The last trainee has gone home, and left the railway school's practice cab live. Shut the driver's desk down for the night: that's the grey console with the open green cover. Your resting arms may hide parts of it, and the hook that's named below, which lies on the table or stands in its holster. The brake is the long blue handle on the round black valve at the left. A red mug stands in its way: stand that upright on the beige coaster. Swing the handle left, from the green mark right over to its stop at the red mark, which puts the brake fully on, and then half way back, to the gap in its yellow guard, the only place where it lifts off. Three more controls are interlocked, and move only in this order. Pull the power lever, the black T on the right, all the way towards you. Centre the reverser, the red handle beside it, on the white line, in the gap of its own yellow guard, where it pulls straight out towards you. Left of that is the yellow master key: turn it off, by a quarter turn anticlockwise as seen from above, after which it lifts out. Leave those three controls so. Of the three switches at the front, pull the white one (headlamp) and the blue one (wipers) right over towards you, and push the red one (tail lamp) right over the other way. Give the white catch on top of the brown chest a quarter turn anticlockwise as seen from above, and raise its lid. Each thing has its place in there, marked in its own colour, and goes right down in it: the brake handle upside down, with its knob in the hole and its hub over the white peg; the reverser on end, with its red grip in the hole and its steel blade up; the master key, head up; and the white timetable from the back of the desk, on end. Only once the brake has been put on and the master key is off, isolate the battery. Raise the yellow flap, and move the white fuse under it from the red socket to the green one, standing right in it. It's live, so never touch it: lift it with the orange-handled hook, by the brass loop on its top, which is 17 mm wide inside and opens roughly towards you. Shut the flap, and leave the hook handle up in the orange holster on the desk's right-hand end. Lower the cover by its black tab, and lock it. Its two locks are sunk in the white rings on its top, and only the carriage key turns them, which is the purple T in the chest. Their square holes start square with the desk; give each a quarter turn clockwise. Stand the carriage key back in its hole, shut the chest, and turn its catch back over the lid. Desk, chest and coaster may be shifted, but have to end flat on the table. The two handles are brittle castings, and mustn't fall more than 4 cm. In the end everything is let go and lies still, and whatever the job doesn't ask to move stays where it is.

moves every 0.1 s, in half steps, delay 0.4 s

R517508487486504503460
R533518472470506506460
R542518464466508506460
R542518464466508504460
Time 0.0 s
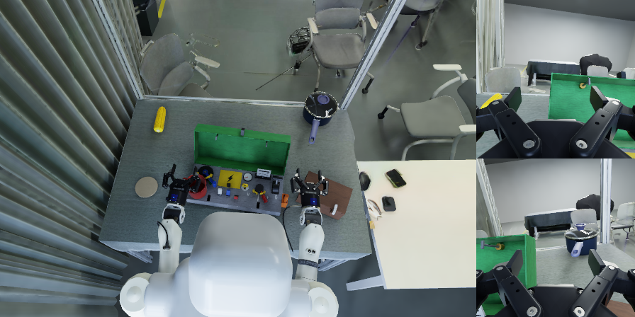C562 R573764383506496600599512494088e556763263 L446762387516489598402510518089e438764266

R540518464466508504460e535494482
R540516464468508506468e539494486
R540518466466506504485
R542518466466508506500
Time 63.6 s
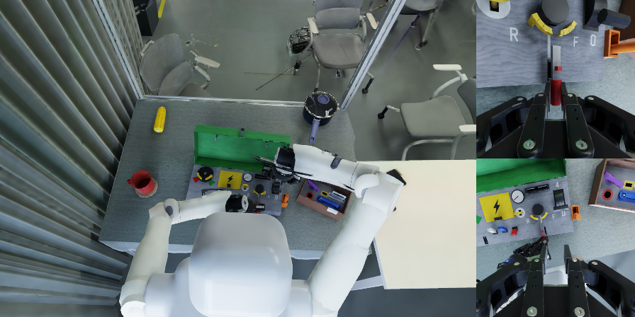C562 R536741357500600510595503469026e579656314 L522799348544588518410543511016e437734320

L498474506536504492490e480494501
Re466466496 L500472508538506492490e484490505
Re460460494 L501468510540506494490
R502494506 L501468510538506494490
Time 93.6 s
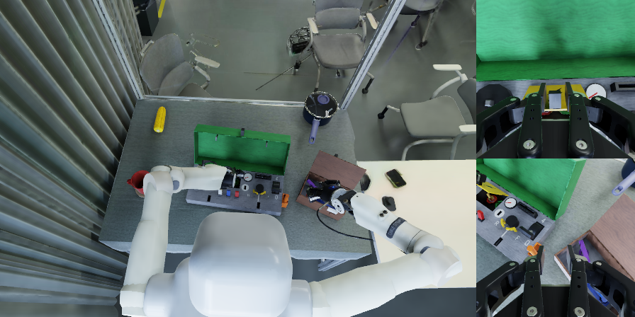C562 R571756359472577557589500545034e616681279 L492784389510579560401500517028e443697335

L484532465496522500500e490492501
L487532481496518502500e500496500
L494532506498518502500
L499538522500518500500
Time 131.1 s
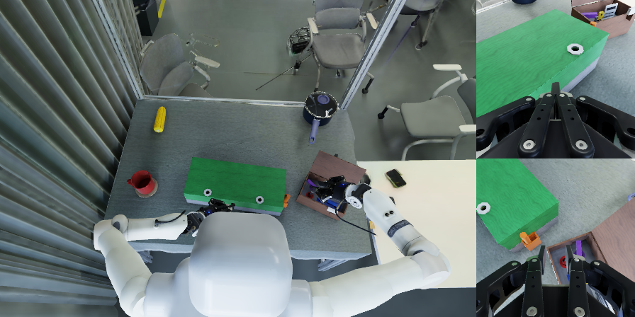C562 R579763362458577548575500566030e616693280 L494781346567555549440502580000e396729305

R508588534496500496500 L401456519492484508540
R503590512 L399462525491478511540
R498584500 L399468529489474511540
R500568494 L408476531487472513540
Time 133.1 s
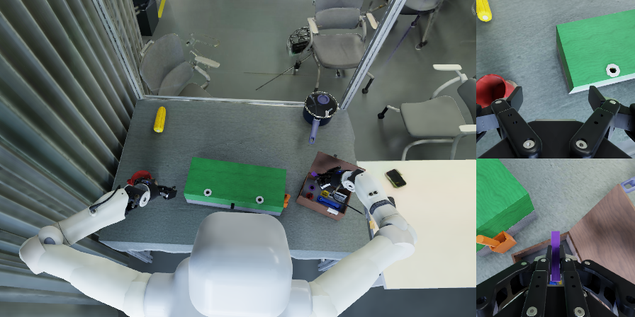C562 R585774377462582543575500566012e607699296 L429758361522582553407501537086e371697288

R502486504
R502496502
hold
hold
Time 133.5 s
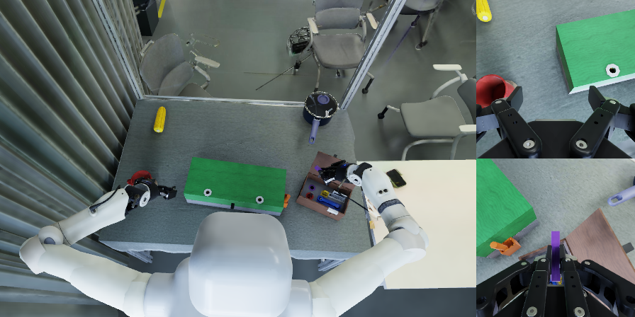C562 R585762378462582543575500566012e610694294 L429758361522582554407501537086e371697288

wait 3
R488500505e496502504
R457506514500494500490e487506521
R407514523498482500490e468512546
R361518529498474500490e451518565
R325518531498470500490e434524578
R295518523498464500490e416526583
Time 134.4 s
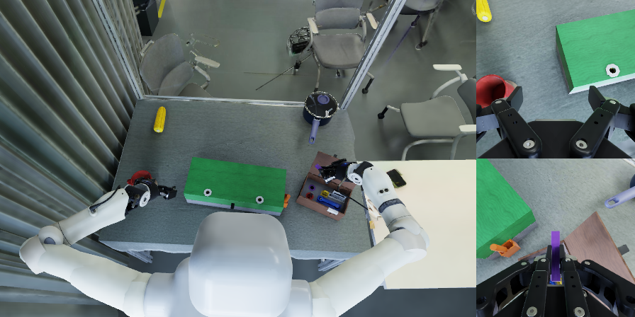C562 R583761379462582544575499566012e609694295 L429758361522582554407501537086e371697288

R274518508498462500490e402528583
R263514489500460500490e390528576
R260508467500460500490e383526566
R267502448500462502490e381524554
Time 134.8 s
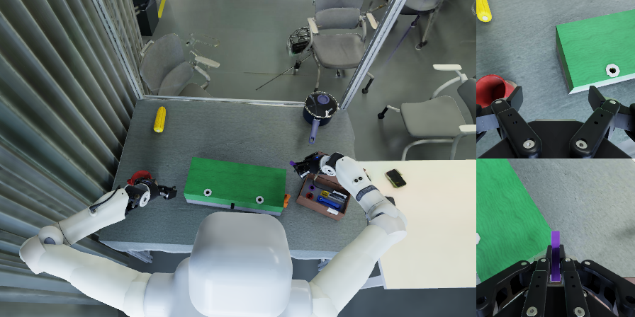C562 R554764385455582535562500578012e598697307 L429758361522582554407501537086e371697288

R280496434500464504490e382522540
R310494428500468502490e391518528
R344494430500472502490e407514519
R385494442500480502490e430510510
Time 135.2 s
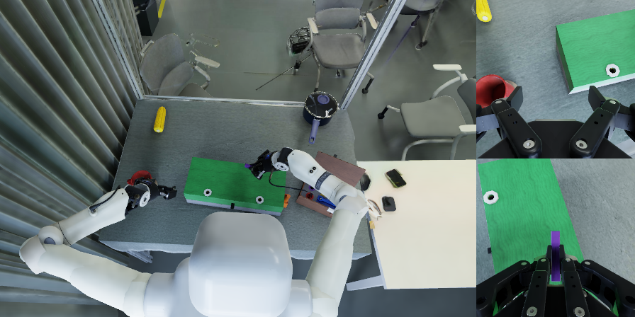C562 R508766382448583522539500592012e577702321 L429758361522582554407501537086e371697288

R434498463500488502490e460506504
R473500483e484502501
R496502496
hold
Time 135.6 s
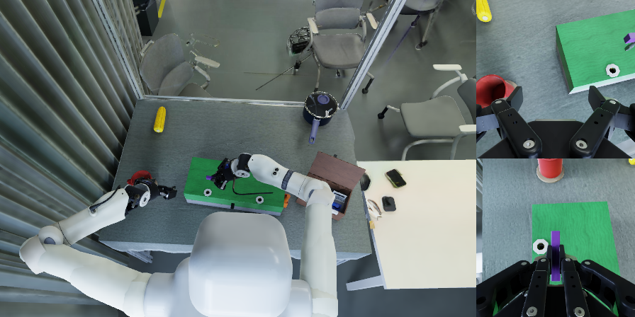C562 R472765369443582511519500598012e557705327 L429758361522582554407501537086e371697288

hold
hold
R500508496498502500490
R500512494
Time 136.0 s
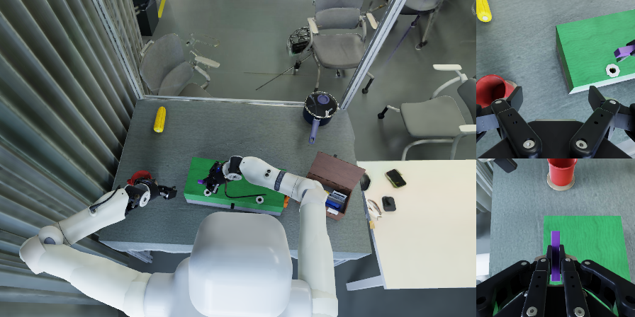C562 R466764366442581509515500599012e553706328 L429758361522582554407501537086e371697288

R498512492
R498512492496502500490
R497514490
R498514492496502498490
R498514492
R498516492496502500490
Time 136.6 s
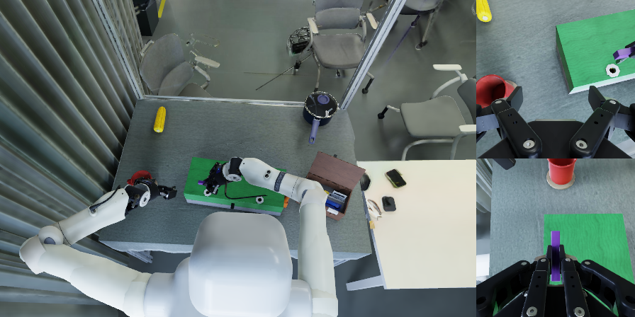C562 R466766365442581509517501599012e553707327 L429758361522582554407501537086e371697288

R500512494
R500512496
R498514498
R498516498
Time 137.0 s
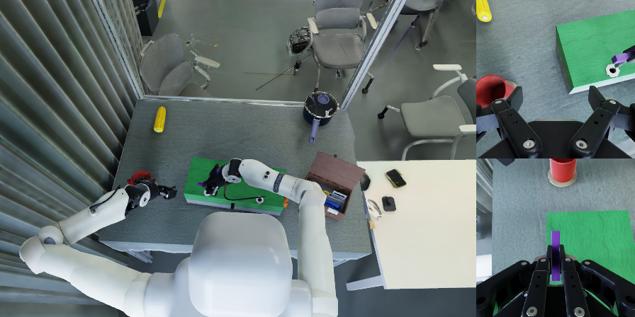C562 R466768364443582508518503598012e552708327 L429758361522582554407501537086e371697288

R498514498
R500516498
R500514496
R498514496
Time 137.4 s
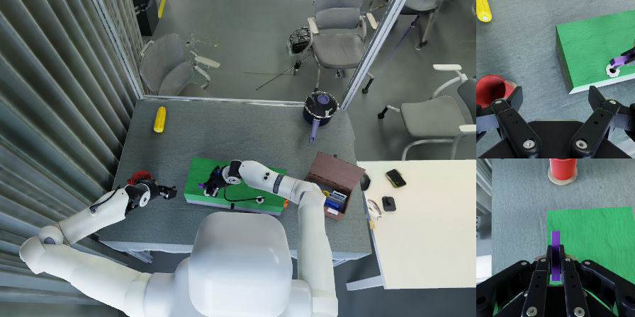C562 R466770364443582507519504598012e552709327 L429758361522582554407501537086e371697288

R498516498
R498514498
R500514496
R498516496
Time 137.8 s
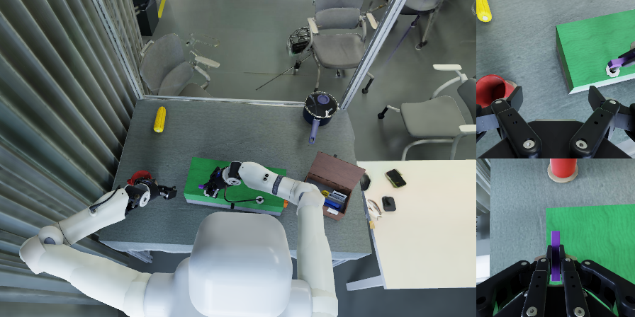C562 R466773364443582507519504598012e551710327 L429758361522582554407501537086e371697288

R500514496
R498514498
R498516498
R498514498
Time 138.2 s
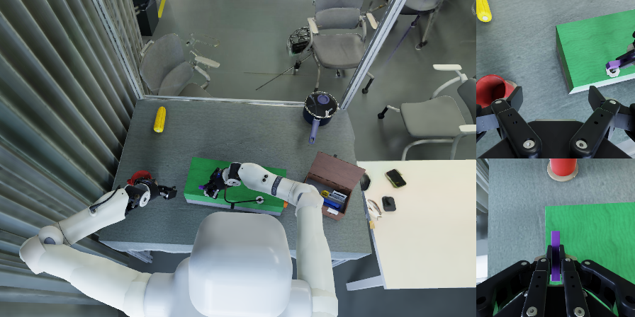C562 R466775364443582507519504598012e551712326 L429758361522582554407501537086e371697288

R500508498
R500508496
R502508496
R502508496
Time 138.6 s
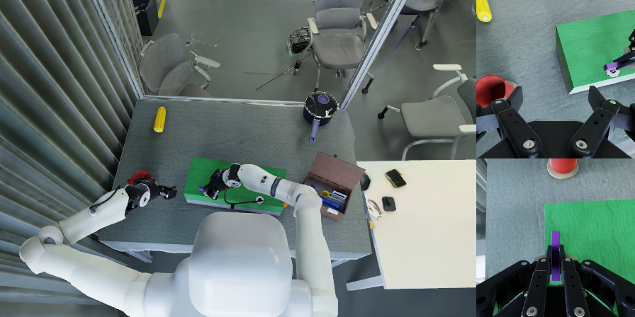C562 R466778364443582507519504598012e550713326 L429758361522582554407501537086e371697288

R502508496
R502508496
R502508496
R502508496
R502508496500500498521
R502508496500500498521
R500506496498500498517
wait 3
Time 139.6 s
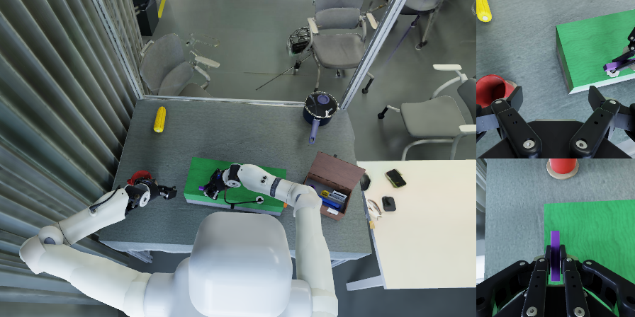C562 R466778364443582507519504598022e550713326 L429758361522582554407501537086e371697288

hold
R516462499
R534426498
R560428507504506500500
R578454502504510500500
R598474497502512498500
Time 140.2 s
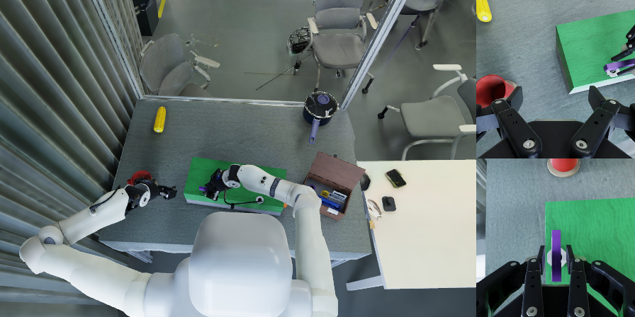C562 R466778363443582506518505598032e551712326 L429758361522582554407501537086e371697288

R610480496502514498500
R616482496502514496500
R616484496500514496500
R614482496500516498500
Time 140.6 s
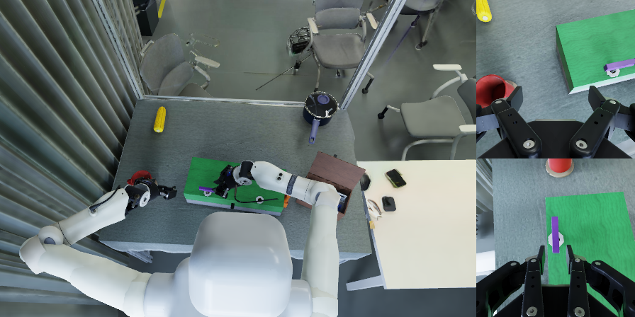C562 R479766362444582509522504597032e565706325 L429758361522582554407501537086e371697288

R616482496502516498500
R616482496502516496500
R616482496502516496500
R614482494502514498500
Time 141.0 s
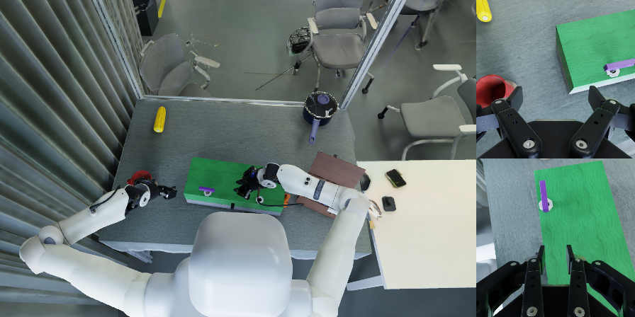C562 R501763360447583515532503595032e584702318 L429758361522582554407501537086e371697288

R614482494502514498500
R612482494502516498500
R608482494502516498500
R592484495502512498500
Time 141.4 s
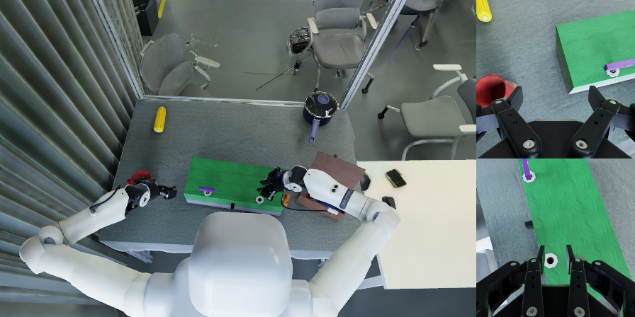C562 R525760359450584521542502591032e600698306 L429758361522582554407501537086e371697288

R578486496502510498500
R562490499502510498500
R550492499500508500500
R526494501
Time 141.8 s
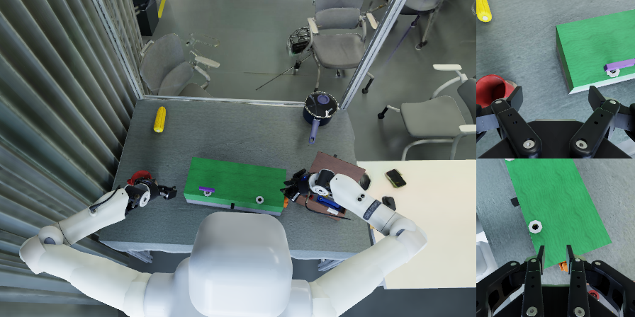C562 R546757357454585526550501587032e610694293 L429758361522582554407501537086e371697288

R510496503
R500496502
hold
hold
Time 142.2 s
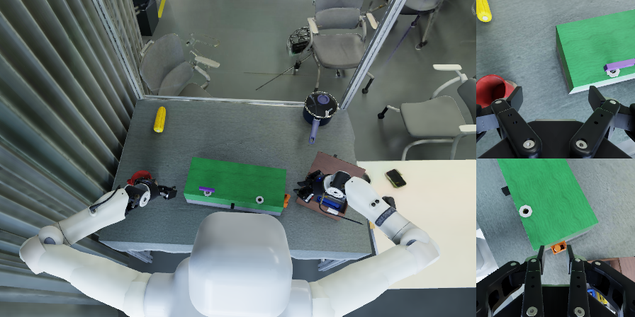C562 R558756356456585528554500584032e613691287 L429758361522582554407501537086e371697288

L506502502500500498500e502502502
L522504501498502492500e505504512
L544508500495502486500e511506521
L566510502495502482500e518508535
L582512502493502478500e525508547
L594510499491502476500e531504554
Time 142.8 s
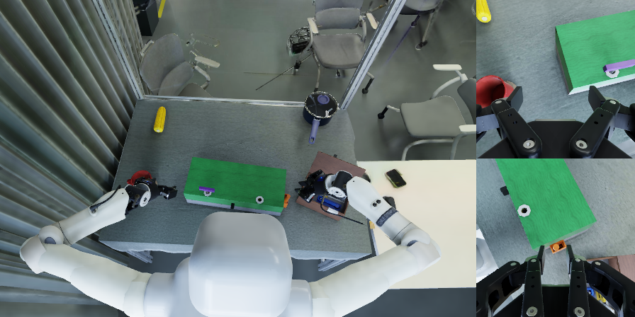C562 R558755357456585529555500584032e614691286 L430758361523581553407502537086e371697289

L598510497489502479500e537500562
L600510497487502483500e544496568
L596512495487500485500e552490569
L590514493487498491500e558480569
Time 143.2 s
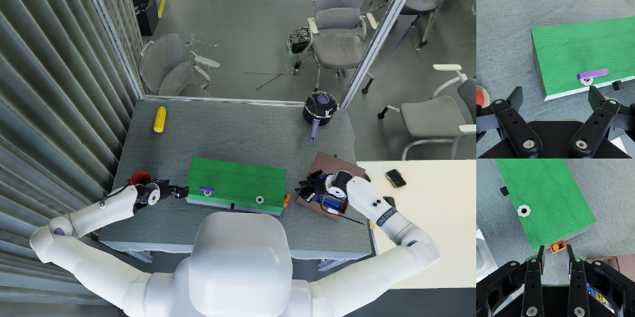C562 R558755357456585529555500584032e614691286 L444761361535580549409517537086e375698296

L574516492488496499500e564472569
L562516495490494505500e568464564
L542518498495492510500e569458558
L526518503497492516500e571452552
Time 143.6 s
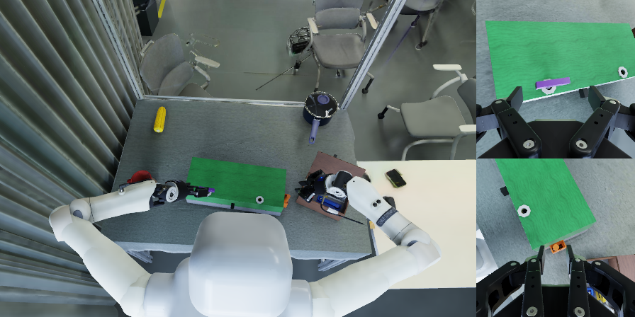C562 R558755357456585529555500584032e614691286 L464764359545579541412533534086e384697309

L508516508501492522500e572448544
L495510514505490526500e570448536
L483506517507490526500e566450527
L477500521509490526500e557452519
